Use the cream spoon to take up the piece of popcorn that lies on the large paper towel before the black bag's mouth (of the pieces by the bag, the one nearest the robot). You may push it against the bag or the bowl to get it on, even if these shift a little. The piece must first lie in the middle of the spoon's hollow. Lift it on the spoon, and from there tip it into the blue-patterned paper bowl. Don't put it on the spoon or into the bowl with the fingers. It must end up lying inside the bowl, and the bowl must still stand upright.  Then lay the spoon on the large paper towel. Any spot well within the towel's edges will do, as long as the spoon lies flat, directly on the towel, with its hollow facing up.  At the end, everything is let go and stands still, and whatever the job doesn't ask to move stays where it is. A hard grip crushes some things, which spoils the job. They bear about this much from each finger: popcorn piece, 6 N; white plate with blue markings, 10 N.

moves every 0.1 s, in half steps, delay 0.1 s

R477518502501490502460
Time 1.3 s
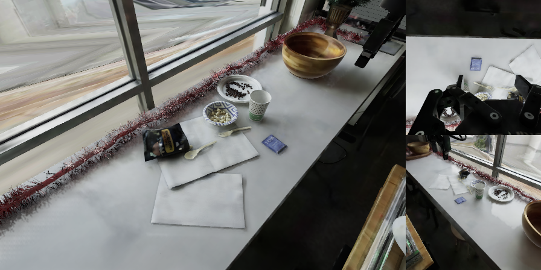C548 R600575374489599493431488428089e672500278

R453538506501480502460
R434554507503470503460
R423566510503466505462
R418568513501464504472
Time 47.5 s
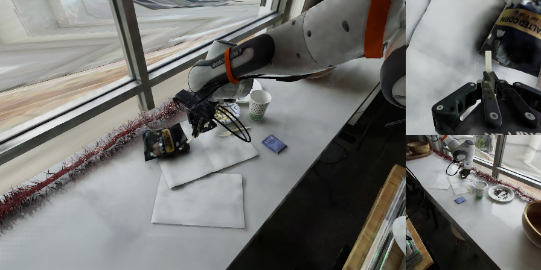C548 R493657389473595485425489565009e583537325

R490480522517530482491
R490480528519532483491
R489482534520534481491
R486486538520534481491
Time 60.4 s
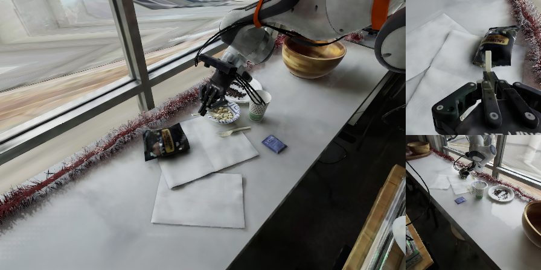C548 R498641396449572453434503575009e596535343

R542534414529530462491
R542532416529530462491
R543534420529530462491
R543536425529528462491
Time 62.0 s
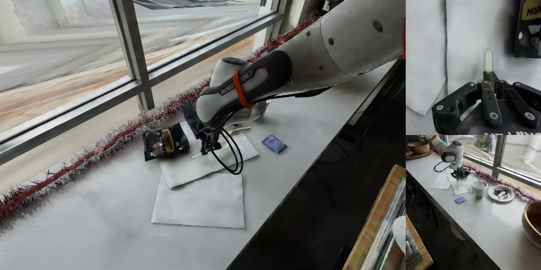C548 R502662371479597488458502591009e585528316

R508520500505500497491
R508522500
R508520502
R508516502
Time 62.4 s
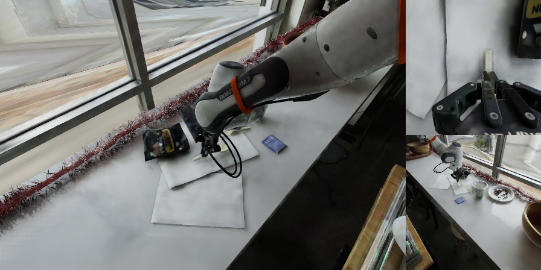C548 R502664371480597489458502591009e584529315

R508512502
R508508502
R506506500
R506506500
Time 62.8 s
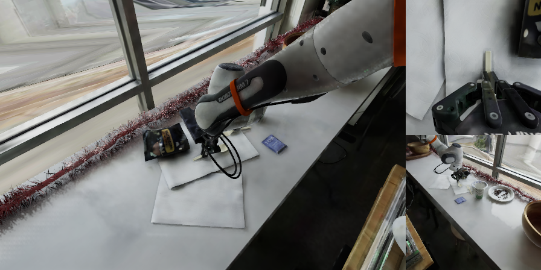C548 R502665372480597489458501591009e584530315

R507504496
R507502496
R506500493
R506500493
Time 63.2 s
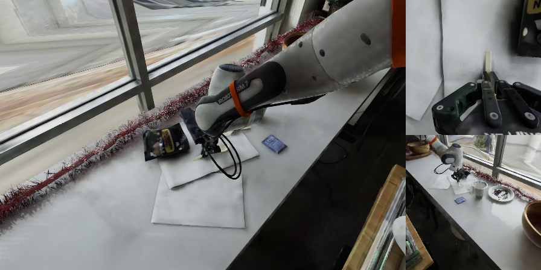C548 R502666372480597490458500591009e583530315

R506500493
R506500493
R506500493
R506500493498498499524
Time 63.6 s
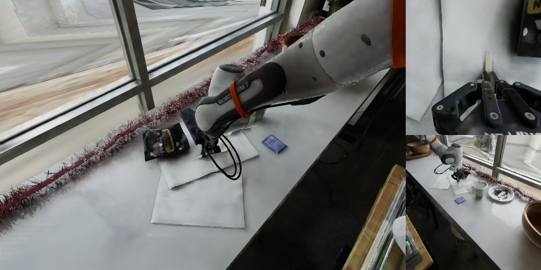C548 R502666372480597491458500591009e583530315

R506500493498498499524
R505500495498498499524
R498494499499498502515
R498494501499498502505
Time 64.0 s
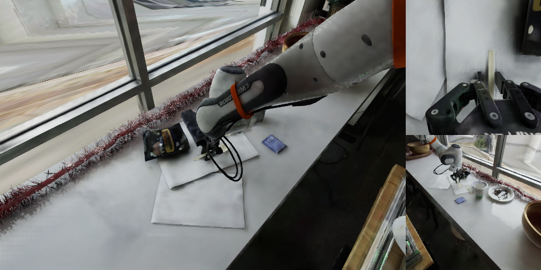C548 R503667371480598490458501591034e584530315

R497492503
R495492503
R497494503
R497494503
